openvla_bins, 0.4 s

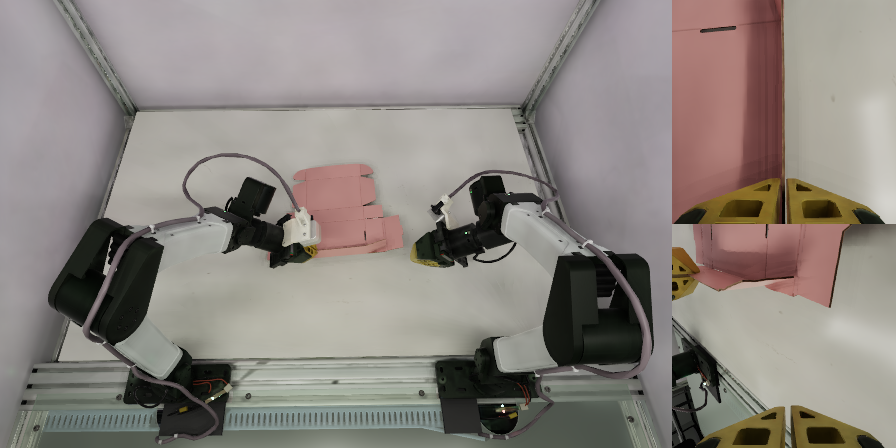R 165 69 820, -77 33 55, 64 37 67, 0. L -52 60 869, 77 30 57, 3 87 -50, 1. Camera 852, 0 -49 -87

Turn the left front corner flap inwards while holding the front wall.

128 128 128 128 128 128 0 128 127 128 128 128 128 0
